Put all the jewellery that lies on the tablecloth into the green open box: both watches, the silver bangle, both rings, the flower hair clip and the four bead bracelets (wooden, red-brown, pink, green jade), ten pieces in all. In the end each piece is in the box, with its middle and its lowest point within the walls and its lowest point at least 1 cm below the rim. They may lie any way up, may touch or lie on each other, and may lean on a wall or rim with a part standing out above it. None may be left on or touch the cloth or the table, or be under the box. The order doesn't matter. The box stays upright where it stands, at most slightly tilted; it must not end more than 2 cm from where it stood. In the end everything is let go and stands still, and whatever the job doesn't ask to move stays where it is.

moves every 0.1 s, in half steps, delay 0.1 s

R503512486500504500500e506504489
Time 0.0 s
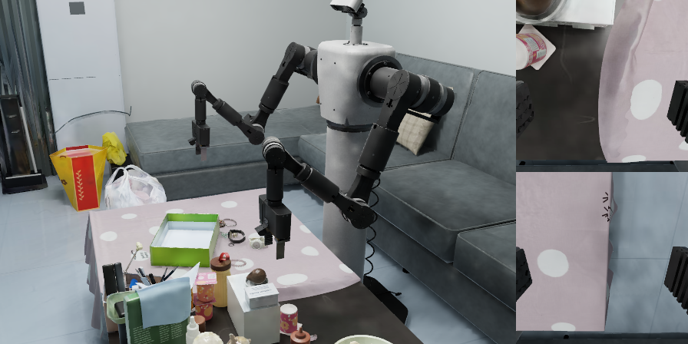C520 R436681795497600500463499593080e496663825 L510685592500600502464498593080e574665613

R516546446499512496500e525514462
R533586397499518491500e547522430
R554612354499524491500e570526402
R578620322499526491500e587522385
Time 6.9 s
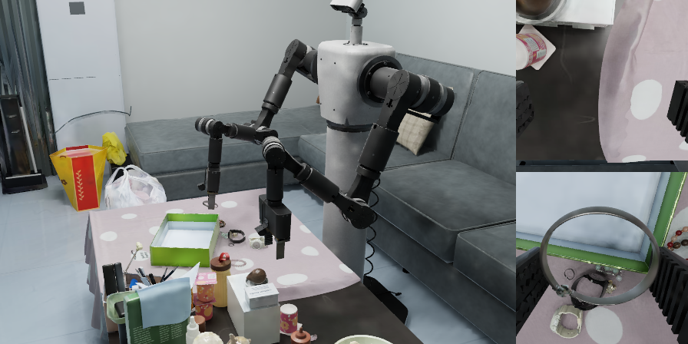C520 R453699698490599487489512599058e505651776 L510685592500600502464498593080e574665613

R467586445494494504490e498476470
R477588447494494504490e498474470
R489582455495494502490e498476471
R502568467497492501490e500480477
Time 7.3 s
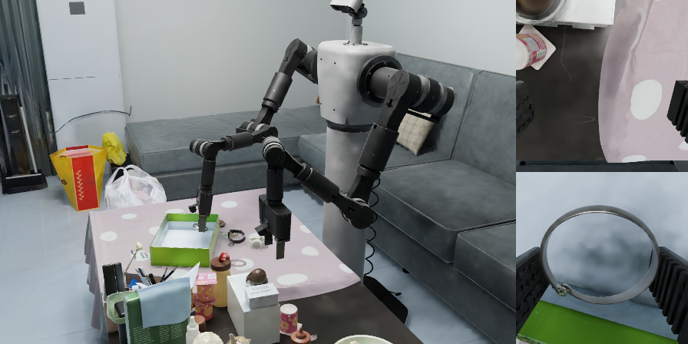C520 R446717687487597481484517597058e505647771 L510685592500600502464498593080e574665613

R503538480e501488485
R505514493e501496496
hold
hold
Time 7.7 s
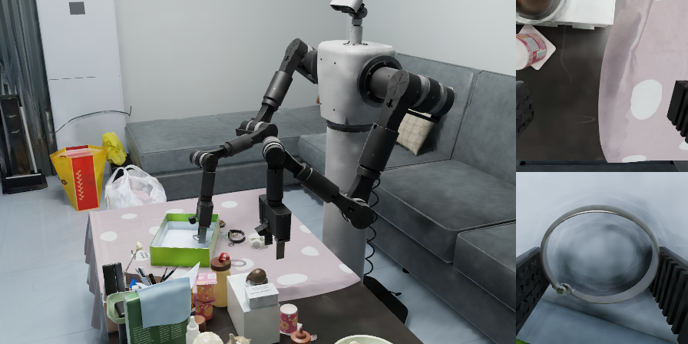C520 R446724683487597480482517597058e505644768 L510685592500600502464498593080e574665613

hold
hold
R500500500499500502514
R500500500499500502513
R500502500500500500505
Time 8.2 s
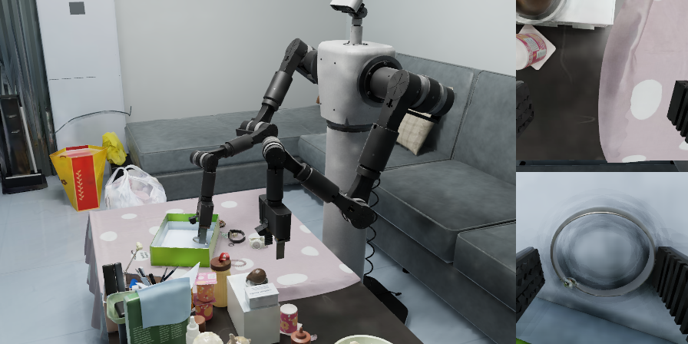C520 R446724683487597480482517597065e505644768 L510685592500600502464498593080e574665613

hold
hold
hold
R502478505
R505456510497500501500
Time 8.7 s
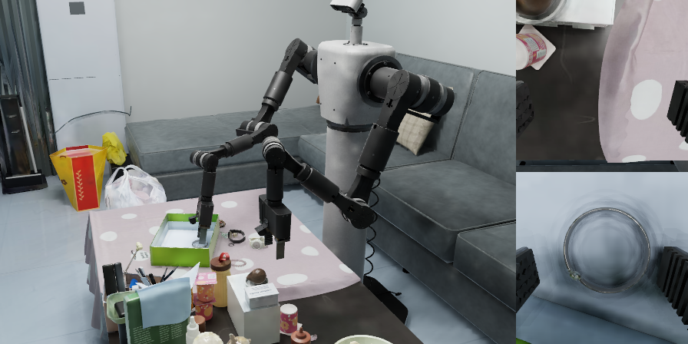C520 R446723683486597480481517597071e505645769 L510685592500600502464498593080e574665613

R515444535499496502462
R525444565506494502462e495548566
R527448578506494502478e487544576
R523446583508494503495
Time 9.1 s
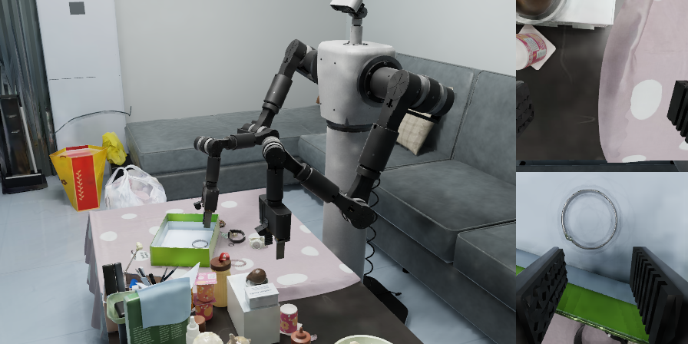C520 R451711692487597481478516596037e506652777 L510685592500600502464498593080e574665613

R527450582508496503500
R529448579506494502500
R529448579506494502500e484520560
R528448581506494502500e482516560
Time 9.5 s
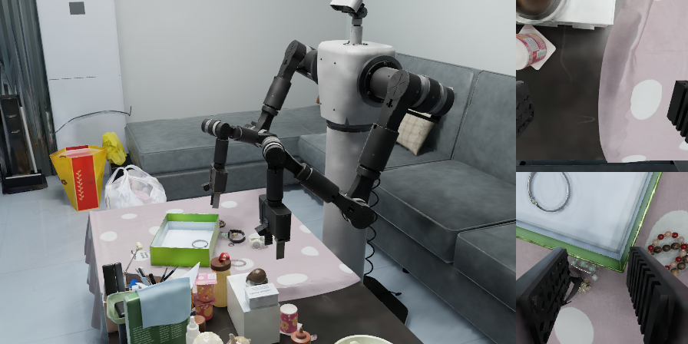C520 R458699709487598486474510596034e506659790 L510685592500600502464498593080e574665613

R522452574506494502500
R521458565506496502500
R510478536
R499496508
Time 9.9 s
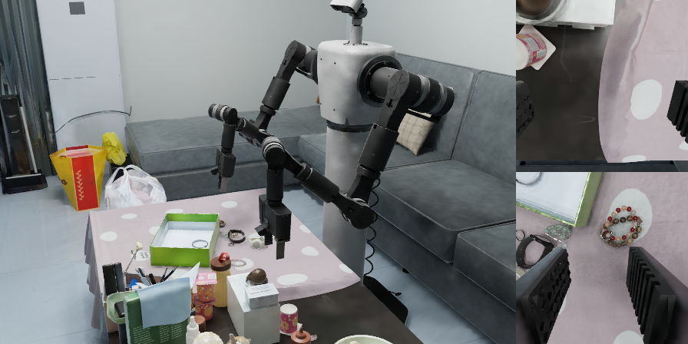C520 R463689723486598489471506595034e503661799 L510685592500600502464498593080e574665613

hold
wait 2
R497530497502498501500e508506503
R495598496506494500500e527518508
R502648501511492498500e542528513
